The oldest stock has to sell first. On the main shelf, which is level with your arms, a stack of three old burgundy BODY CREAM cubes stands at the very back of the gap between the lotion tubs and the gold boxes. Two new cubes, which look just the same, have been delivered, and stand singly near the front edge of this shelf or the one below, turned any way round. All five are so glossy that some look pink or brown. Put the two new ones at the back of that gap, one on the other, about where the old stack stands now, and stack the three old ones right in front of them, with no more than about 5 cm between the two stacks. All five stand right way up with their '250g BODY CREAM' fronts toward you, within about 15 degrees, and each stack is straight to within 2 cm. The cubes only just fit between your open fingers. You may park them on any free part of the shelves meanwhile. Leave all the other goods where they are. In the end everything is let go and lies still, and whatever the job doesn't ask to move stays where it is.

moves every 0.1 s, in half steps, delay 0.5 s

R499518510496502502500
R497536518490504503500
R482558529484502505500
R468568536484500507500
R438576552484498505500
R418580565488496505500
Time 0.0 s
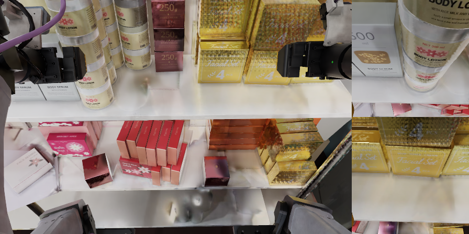C549 R572574357496554584600500505093 L440577356497558582600499504093

R391568577498496504500
R382560584504500504500
R370544586516504505500
R364530589524508508500
R358518585533510512500
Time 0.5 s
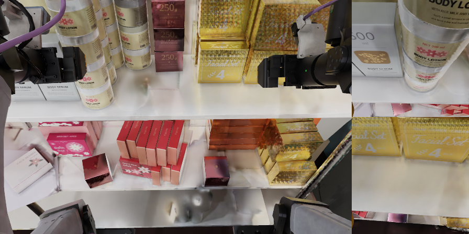C549 R563589362488566574599505511093 L440577356497558582600499504093

R354510585539512515500
R350484588551516517500
R343460594563520520500
R367442599575532515500
R391424605585540512500
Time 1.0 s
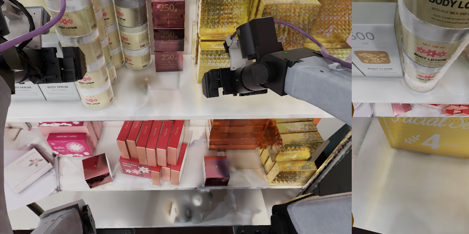C549 R533606373479570568597507523093 L440577356497558582600499504093

R439416602590558510500
R476420593588572508500
R505440571574572505500
R517458551558566502500
R525468542540548503500
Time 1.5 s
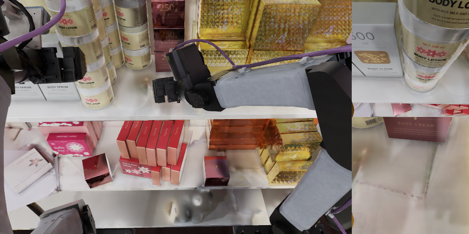C549 R499615385480550584597502522093 L440577356497558582600499504093

R525476544526532504500
R526474536516522503500
R526478530510516501500
R515478513508510503500
R498478498506502504500
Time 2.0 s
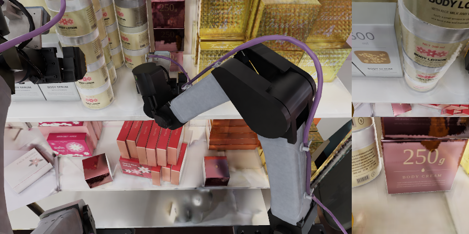C549 R494615398508518598600495493093 L440577356497558582600499504093

R492480495506502504500
R496480498506502504500
R498480498506502504500
R498480498506502504500
R498480498506502504500
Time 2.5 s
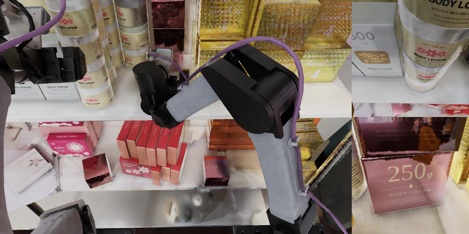C549 R497613402516512598599497485093 L440577356497558582600499504093

R498480498506502504500
R498480498506502504500
R498482498506502504500
R498482498
R500486500
R502486500
R502488500
R502488500
R502488500
R502488500
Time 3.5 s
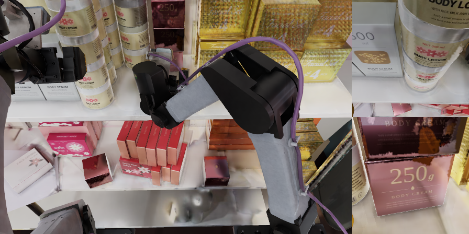C549 R496613401515511598599498485093 L440577356497558582600499504093

R502488500
R502488500
R500490500
R498490500
R498490500
R498490500
R498490502
R498490502
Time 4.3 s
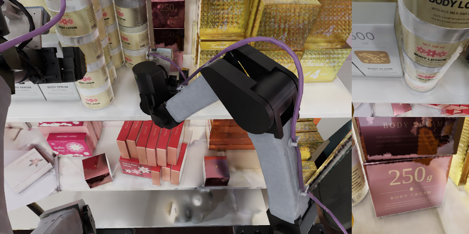C549 R496612401516511598599498484093 L440577356497558582600499504093

R497494518500496500500
R496498536500494498500
R494504554498492496500
R490518567496490496500
R494542564491492491500
R492562554487490487500
R502542530489490489500
R515516517494490494500
R525510512496492496500
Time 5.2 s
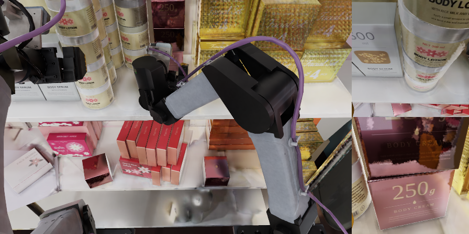C549 R496608404516508598599501484093 L440577356497558582600499504093

R532510508496492496500
R529506510498484498500
R527500514498478498500
R525500520498472498500
R525500522500468496500
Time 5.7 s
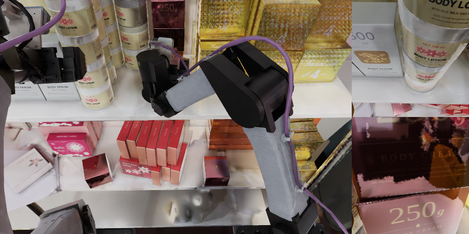C549 R497610411515508598599500485093 L440577356497558582600499504093

R520502529500470496500
R518504535500474496500
R513522543496482494500
R509538549491490491500
R499536544492498493500
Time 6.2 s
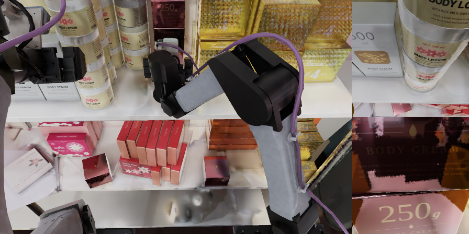C549 R498611412502510599600500498093 L440577356497558582600499504093

R489540539490504493500
R484550523489498489500
R481556511485492487500
R495546508490496493500
R505536508496502502500
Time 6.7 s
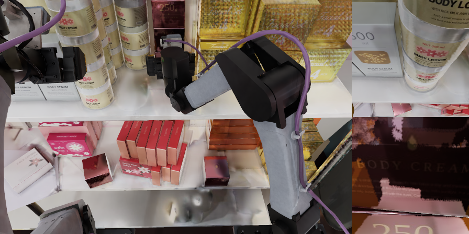C549 R498610417488509599599499512093 L440577356497558582600499504093

R505534508
R503534508
R503536508
R503536508
R503536508
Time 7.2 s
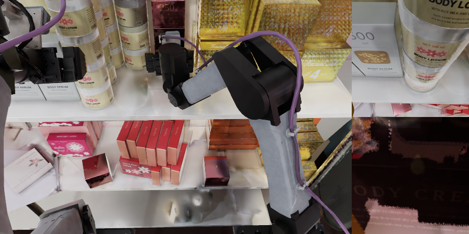C549 R498610420490509599600499510093 L440577356497558582600499504093

R503536508
R503536508
R503536508
R502532506
R500516504
hold
R500492504
R500494502
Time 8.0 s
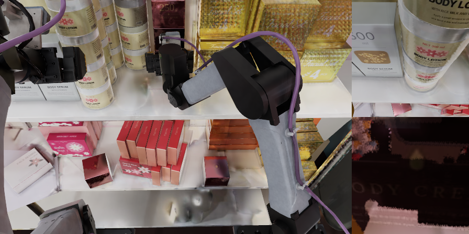C549 R498612420491510599600499510093 L440577356497558582600499504093

R500494502
R500494502
R500494502
R500494502
R500494502
R500494502
R500494502
R500498502500500500476
R500500500500500500476
R498500500500498500480
R500500500500500500480
R498500500500500500480
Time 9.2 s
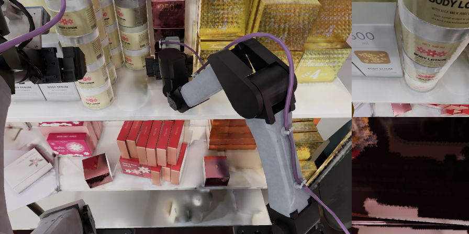C549 R497615420491511599600499509093 L440577356497558582600499504093

hold
R498436502519500513490
R498372506536500526490
R505332486546502533490
R514294467555504540490
R516302439553508542490
R522312415551510541490
R517322391547512543490
R514332379545512543490
R512340375543512543490
R512350375539514543490
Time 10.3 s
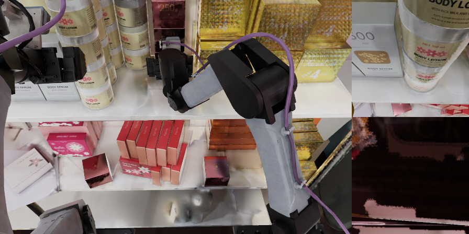C549 R498615419491511599600499509091 L440577356497558582600499504093

R518360379537516543490
R520370381533516542490
R537378390531518540490
R551386401529520540490
R581390429532524538490
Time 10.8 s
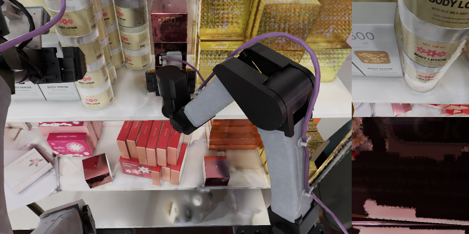C549 R499615399494511599600499506090 L440577356497558582600499504093

R607392453532526538490
R616390476534522534490
R621390490534516530490
R622386500536516530490
R616388500538512529490
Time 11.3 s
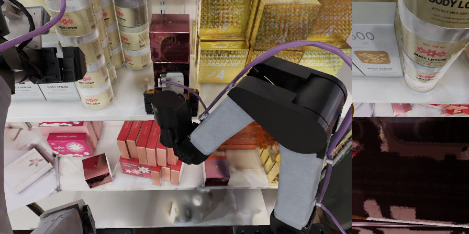C549 R501615377497512599600499503091 L440577356497558582600499504093

R608384499540508527490
R602380499544504525490
R594376504549504523490
R586372510551504521490
R559370510553502522490
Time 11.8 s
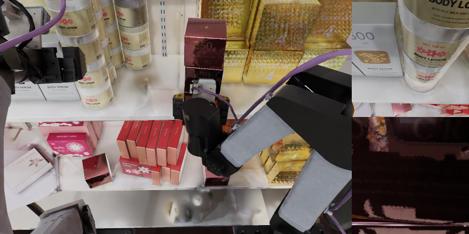C549 R526615373510512599600498491090 L440577356497558582600499504093

R540368509553500520490
R514374503551496517490
R502380500547494517490
R493436491526490508490
R487492487502486498490
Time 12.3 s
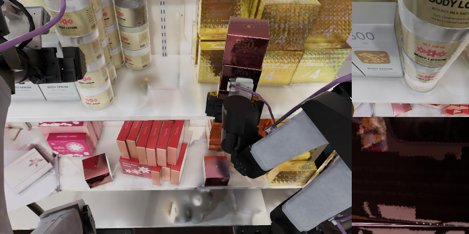C549 R547615375519512597598499481090 L440577356497558582600499504093

R487490487502488498514
R489488489504490496500
R489488489504490496500
R493492489502490496500
R493498489500490496500
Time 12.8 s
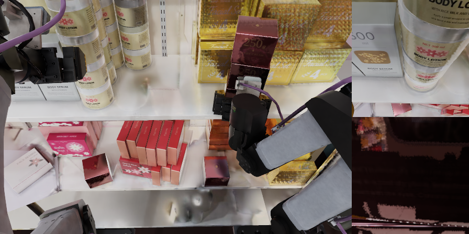C549 R549615375518513597598499482090 L440577356497558582600499504093

R493500489500490496500
R494510468494496496500
R498522446490502495500
R497532420485502491500
R498546406479502489500
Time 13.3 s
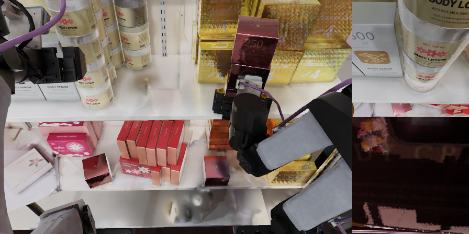C549 R549614375518511598598500482092 L440577356497558582600499504093

R498536416473500490500
R499524432468500492500
R501512448468502494500
R503508458470502494500
R506512470476502492500
R509518479484502493500
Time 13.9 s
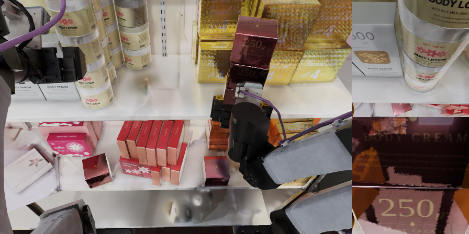C549 R546613366517511598599500483092 L440577356497558582600499504093

R507530488487502489500
R500530494489500489500
R500526494491500491500
R500518494494500494500
R503510492
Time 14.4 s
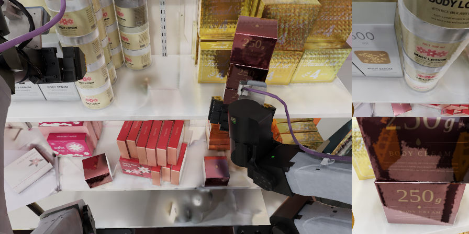C549 R544608359514518597599505485092 L440577356497558582600499504093

R503510492
R503508492
R503508492
R503508492
R503508492
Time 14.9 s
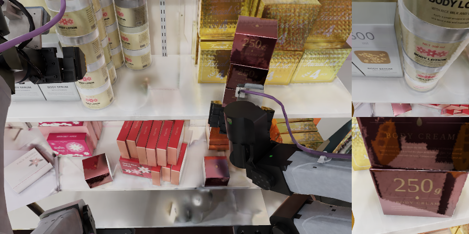C549 R544611359515521597599501485092 L440577356497558582600499504093

R503508492
R505508492
R506508494
R506508494
R506508494
R492516493494496498500
R478522493490492499500
R445532488486480505500
R417540484481470509500
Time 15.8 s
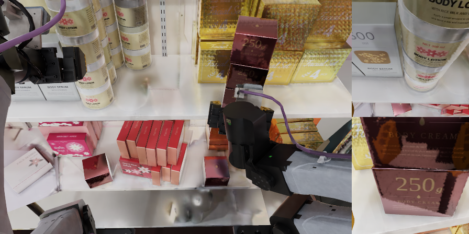C549 R543611359514521597599501485092 L440577356497558582600499504093

R382550472475460510500
R358556465471452514500
R349578450461450509500
R354596442456450503500
R358610438452452495500
R362618439451454491500
R357616448455454489500
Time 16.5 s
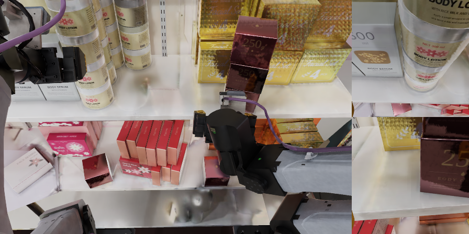C549 R530616355499529596600504500092 L440577356497558582600499504093

R353610456459454489500
R354614462465456490500
R354614464469456490500
R358620473474458494500
R361622481480462495500
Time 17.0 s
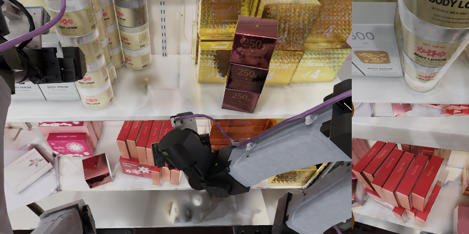C549 R501635346473552581595505529092 L440577356497558582600499504093

R369624507490470499500
R378624530496478502500
R394622555512492503500
R409622574522502503500
R420620551530504504500
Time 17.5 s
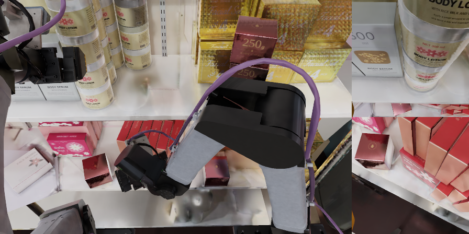C549 R474659341462570561587504549092 L440577356497558582600499504093

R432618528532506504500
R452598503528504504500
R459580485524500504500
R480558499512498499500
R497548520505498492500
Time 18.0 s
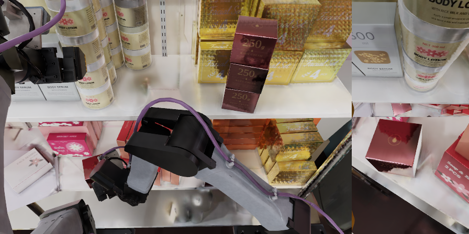C549 R451685348457568560583503556092 L440577356497558582600499504093

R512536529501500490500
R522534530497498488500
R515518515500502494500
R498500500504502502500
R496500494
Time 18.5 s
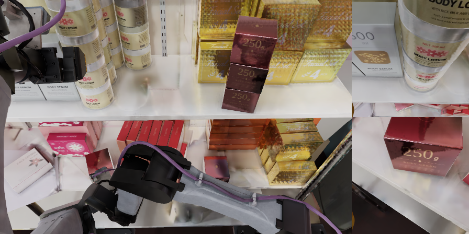C549 R440704347456559567583499555092 L440577356497558582600499504093

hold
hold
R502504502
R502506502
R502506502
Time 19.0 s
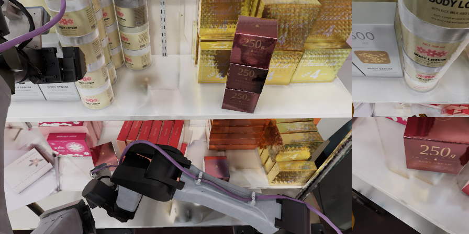C549 R439703351456557569584500554092 L440577356497558582600499504093

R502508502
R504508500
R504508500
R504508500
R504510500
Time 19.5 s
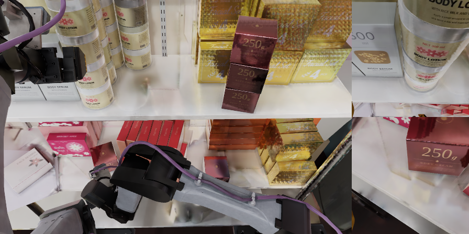C549 R439702351455556570584500554092 L440577356497558582600499504093

R504508500
R504508500
R506520504503484480500
R507532509505468462500
R499536520514446439500
R496544528519428419500
R499550540524418407500
R505560538525414399500
R510568533523412397500
R510570525521412399500
R514574533512426415500
R517576547503442430500
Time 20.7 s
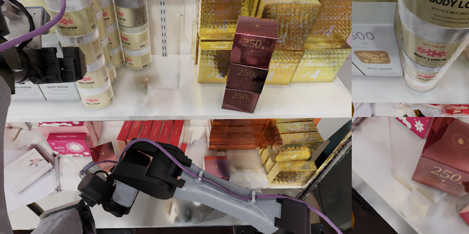C549 R434700356453559566565473571092 L440577356497558582600499504093

R523578554493464451500
R530580554486480467500
R534580530485488477500
R532580508485490483500
R548600473478490476500
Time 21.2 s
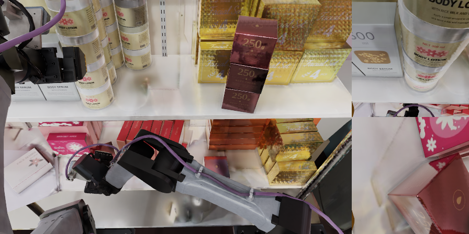C549 R428702366455567560517441579092 L440577356497558582600499504093

R565616454472490472500
R567616426466488470500
R571630396460484467500
R566624380460484465500
R563616368458484465500
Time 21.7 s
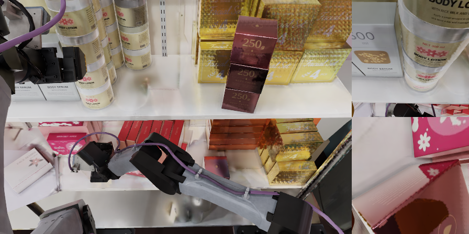C549 R428708377459570558506439579092 L440577356497558582600499504093

R562614358458484465500
R560612352458484465500
R560610350460484467500
R560608352460484467500
R560606354462482467500
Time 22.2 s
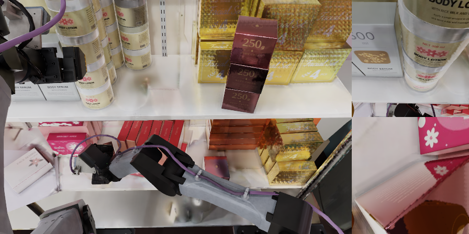C549 R429710376459570558505438578093 L440577356497558582600499504093

R557606359462482467500
R547582393468486476500
R533560422475490482500
R511524455484492493500
R489488483494496504500
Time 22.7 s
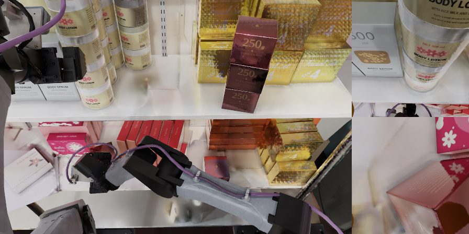C549 R429710367460571558505439579094 L440577356497558582600499504093

R485462489495500510500
R478436493497504518500
R487426477490520535500
R492416467484536553500
R503418456479552573500
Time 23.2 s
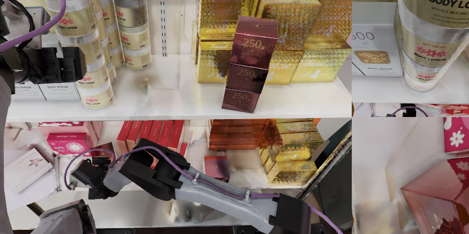C549 R429710363461571559505438578094 L440577356497558582600499504093

R511426453474562586500
R514434467474564594500
R513436485475564599500
R516440499478564597500
R520444503480562593500
